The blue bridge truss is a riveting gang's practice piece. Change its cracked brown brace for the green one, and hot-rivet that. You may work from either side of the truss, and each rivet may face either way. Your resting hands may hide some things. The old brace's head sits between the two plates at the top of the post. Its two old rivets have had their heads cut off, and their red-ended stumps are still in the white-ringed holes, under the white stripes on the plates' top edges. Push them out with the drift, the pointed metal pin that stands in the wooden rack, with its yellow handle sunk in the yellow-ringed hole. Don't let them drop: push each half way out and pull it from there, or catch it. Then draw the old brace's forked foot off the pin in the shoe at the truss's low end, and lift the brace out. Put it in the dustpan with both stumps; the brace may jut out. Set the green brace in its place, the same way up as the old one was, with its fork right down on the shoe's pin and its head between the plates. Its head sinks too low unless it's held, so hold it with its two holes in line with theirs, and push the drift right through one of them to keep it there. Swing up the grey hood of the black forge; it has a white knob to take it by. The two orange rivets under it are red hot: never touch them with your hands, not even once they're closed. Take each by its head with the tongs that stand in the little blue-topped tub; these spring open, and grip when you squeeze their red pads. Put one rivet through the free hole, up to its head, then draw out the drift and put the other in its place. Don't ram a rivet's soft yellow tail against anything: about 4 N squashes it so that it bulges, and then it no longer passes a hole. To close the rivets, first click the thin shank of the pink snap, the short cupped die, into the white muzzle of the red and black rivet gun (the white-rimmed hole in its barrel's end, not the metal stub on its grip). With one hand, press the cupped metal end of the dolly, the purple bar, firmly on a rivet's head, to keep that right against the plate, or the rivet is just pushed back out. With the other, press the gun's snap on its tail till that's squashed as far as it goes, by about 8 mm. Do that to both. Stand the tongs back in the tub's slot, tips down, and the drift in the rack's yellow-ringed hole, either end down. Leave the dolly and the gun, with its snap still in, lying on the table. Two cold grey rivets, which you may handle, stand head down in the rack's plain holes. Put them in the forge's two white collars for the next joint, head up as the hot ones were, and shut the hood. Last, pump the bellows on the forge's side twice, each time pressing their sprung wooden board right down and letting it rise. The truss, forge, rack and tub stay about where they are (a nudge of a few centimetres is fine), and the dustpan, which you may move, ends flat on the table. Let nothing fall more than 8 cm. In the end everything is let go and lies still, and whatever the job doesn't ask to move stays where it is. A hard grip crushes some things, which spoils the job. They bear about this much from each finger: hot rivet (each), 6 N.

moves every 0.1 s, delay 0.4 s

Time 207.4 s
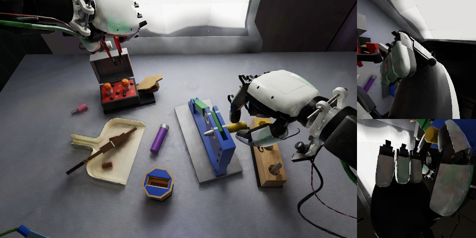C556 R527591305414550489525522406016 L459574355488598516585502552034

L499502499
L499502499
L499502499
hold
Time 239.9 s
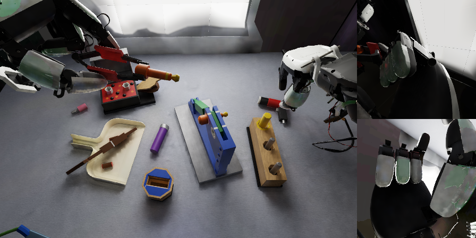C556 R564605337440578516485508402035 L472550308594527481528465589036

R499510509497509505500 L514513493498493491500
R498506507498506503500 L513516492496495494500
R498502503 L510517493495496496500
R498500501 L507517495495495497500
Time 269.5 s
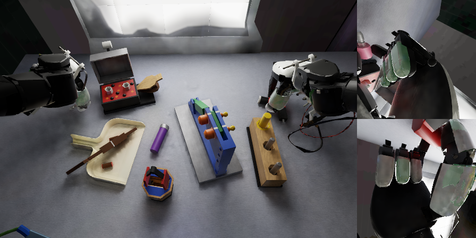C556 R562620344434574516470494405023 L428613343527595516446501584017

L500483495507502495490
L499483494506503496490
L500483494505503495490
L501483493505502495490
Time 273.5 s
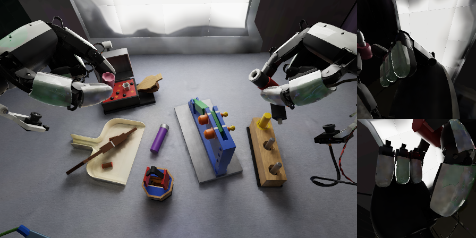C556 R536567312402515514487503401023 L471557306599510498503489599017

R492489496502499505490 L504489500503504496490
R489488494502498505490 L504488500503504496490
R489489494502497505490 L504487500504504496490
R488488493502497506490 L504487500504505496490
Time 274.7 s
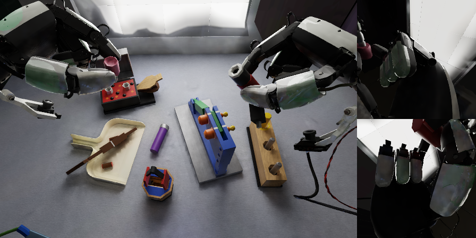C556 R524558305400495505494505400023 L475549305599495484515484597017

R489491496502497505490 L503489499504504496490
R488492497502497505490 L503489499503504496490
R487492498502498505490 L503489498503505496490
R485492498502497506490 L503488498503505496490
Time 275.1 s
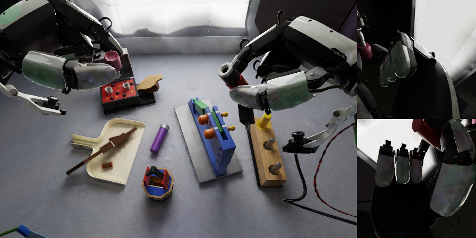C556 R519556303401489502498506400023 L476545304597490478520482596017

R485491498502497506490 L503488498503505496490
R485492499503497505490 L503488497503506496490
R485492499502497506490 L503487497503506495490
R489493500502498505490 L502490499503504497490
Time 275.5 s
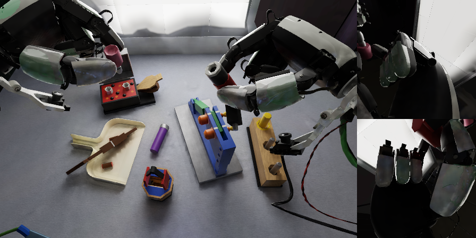C556 R514554302402482498501507400023 L478543303595485473524480595017

R489495501502498504490 L502491499503504497490
R487495502502498505490 L502491498503504497490
R485495501502498505490 L502490497503505496490
R484495500502498505490 L502489496503505496490
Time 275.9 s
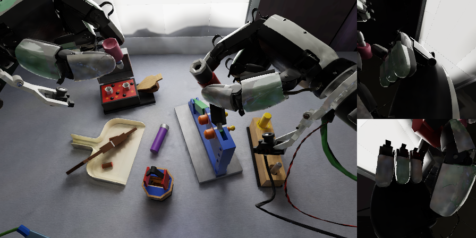C556 R509553301403477494504509400023 L478540302592480467529478593017

R483494500502498505490 L502489497503505496490
R483494501502497506490 L502489497503505496490
R483494501502497506490 L502490497503505496490
R489496501502498503490 L501492498502504498490
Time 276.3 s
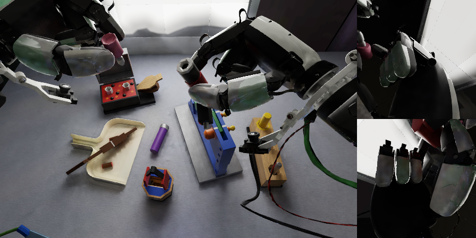C556 R504552301404472491506510401023 L479538302590476463532477592017

R489496501502499503490 L501492498502504498490
R488496502502499504490 L501491498502504497490
R486496502502499504490 L501491498503504497490
R487497501502499504490 L501492497503504498490
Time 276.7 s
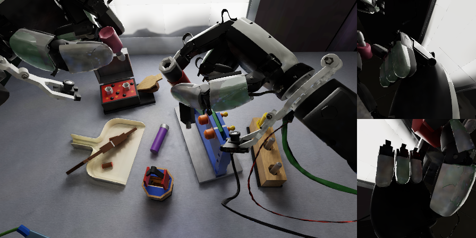C556 R498552301407466487509512401023 L480535300586472457537474589017

R488496501502499504490 L501492497502504498490
R489496501502499503490 L500492497502503497490
R491496502501499503490 L500493498503503497490
R492496502501499503490 L501494497502503498490
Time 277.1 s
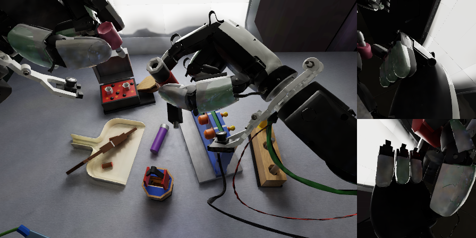C556 R493552301408463485510514401023 L480533300583469453540473588017

R493496502502499503490 L501495498502503499490
R493495501502500503490 L500494498502503499490
R494495501 L500494498502502499490
R495495501 L500494498503502499490
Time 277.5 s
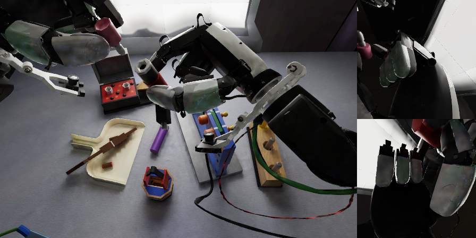C556 R490552302410460484511515402023 L480532299580467450542472586017

R496495502501499502490 L500494498503502498490
R498495502 L500494498502503498490
R500495502 L501495497502504498490
R500495501 L501498498502503498490
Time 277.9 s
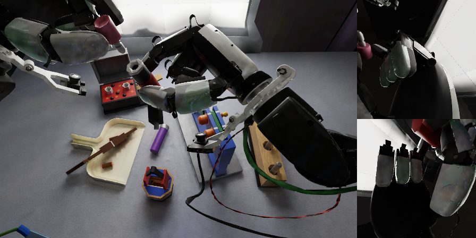C556 R487552301411459483512516402023 L480531299579466448544472585017

R501495501 L502500499502502499490
R501495501 L502502499
R501495502 L502503500
R501495502 L501503500
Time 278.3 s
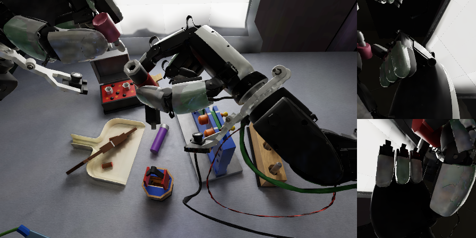C556 R486553302411458483512515402023 L480530298576464446546471584017

R501497501 L501503500
R501498501 L501502500
hold
hold
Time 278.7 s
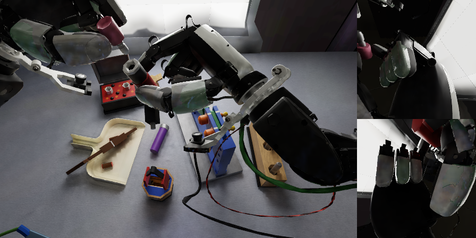C556 R486552302411458482512516402023 L481531298575464445547470583017

L499497499
L499497499
L499498499
hold
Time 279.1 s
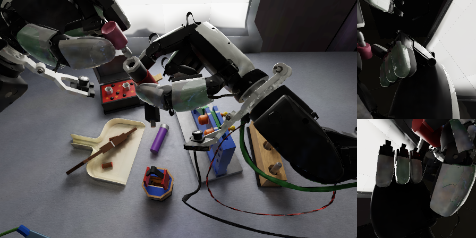C556 R486551302411457482512516402023 L482532299575464445547470583017

hold
hold
hold
hold
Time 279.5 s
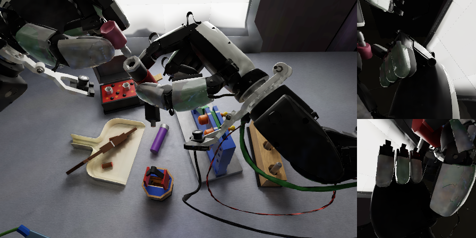C556 R486551302411457482512517402023 L482532299575464445547470583017

hold
L500503499499501499490
L499506499498501498490
L500509500
L502511501
L503510501
L503509501
L503509501
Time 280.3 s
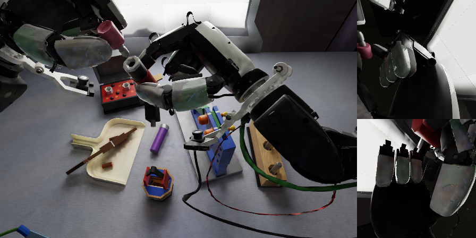C556 R486551302411457482512517402023 L481532298574463444547469583017

L503509502
L503510502
L503511501
L504511501
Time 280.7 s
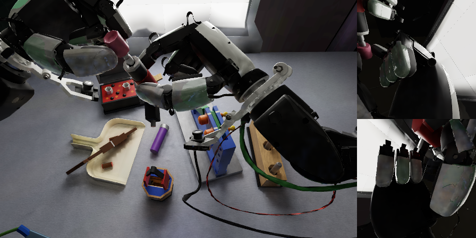C556 R486551302411457482512517402023 L482535299574463444547469583017

L504511501
L503508500
L504510500
L504512501
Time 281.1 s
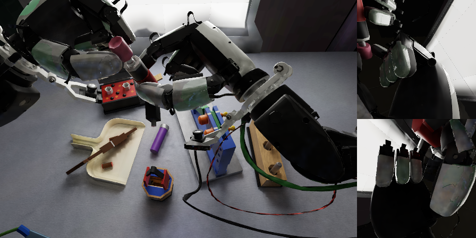C556 R486551302411457482512516402023 L482538299574462444547468583017

L504510501
L503507500
L502505499
L501504499
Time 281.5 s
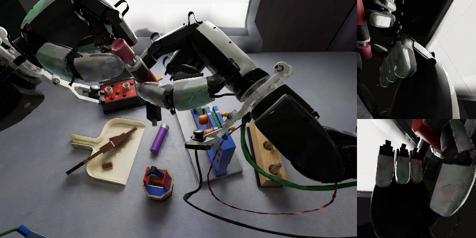C556 R487552303411458483511516402023 L482538300573461444546468583017

L501504499
L501504500
L501503500
L501502500
L501502500
L501502500
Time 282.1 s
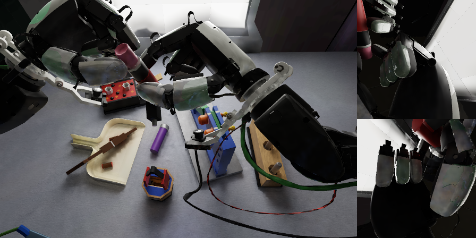C556 R487552303411458482512517402023 L483540300573462444546468583017

L501502499
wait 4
L499497500
L498494499
L498492498
L497489498
L497491498
L497493499
R501502501 L498494499
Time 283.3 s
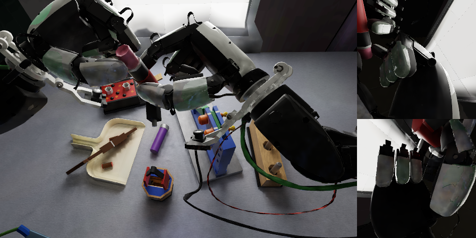C556 R486552302411458482512516402023 L483541300574462445547470583017

R501502501 L498494499
L498494499
L499494499
L499495499
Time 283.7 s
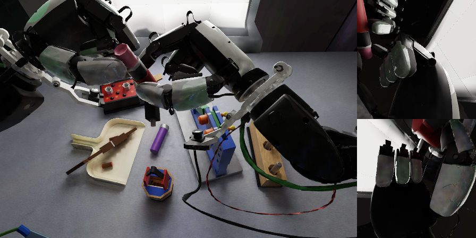C556 R486551302411457482512517402023 L483540300575463445547471583017

L499496499
L499497500
L499497500
L499497500
L499498500
hold
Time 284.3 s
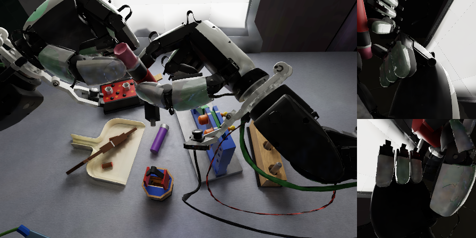C556 R486551302411457482512517402023 L483540300575463445547470583017

L500499500500500499522
L500499500500500499522
L500499500500500499515
L501503501499500501511
L501503502499500501508
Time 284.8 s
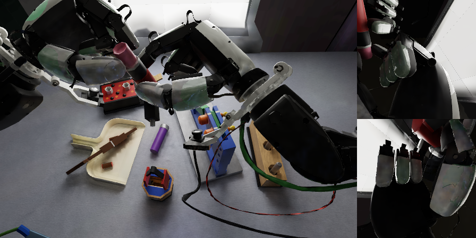C556 R486551302412457482512517402023 L483540299574463444547470583017

L500503502500499501506
L500502501500499501505
L500501500499500501505
L500500500500500500505
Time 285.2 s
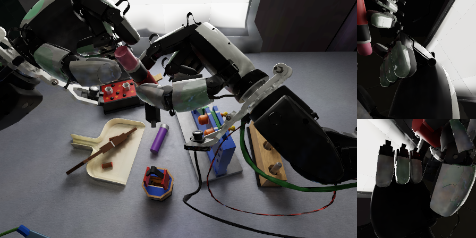C556 R486552302411458482512516402023 L482538299573461444547469583028

L500500500500500500505
hold
hold
hold
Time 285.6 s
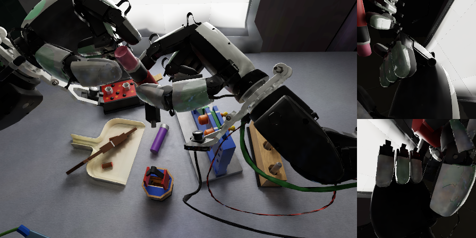C556 R486552302411458482512516402023 L482539299574462444547470583029

R506499499500501499490 L497500502500500500508
R511498497500502498490 L494501503501500500508
R516498496500502497490 L492501504501500501507
R517498496500502497490 L491501505501500501506
R518499497500502497490 L492502505501500501505
R517499496500502497490 L492502504501500501505
R515500496499502497490 L493502503500501501505
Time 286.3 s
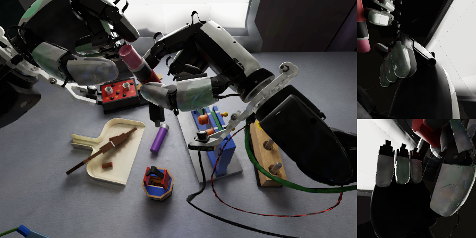C556 R488551302410459483511517402023 L481538300574462444547469583032

R515501497499502497490 L496502501501501501505
R516501498500503496490 L498503501502500501505
R518501500500504495490 L500503499503501501500
R518500499500504495490 L500503499502501502500
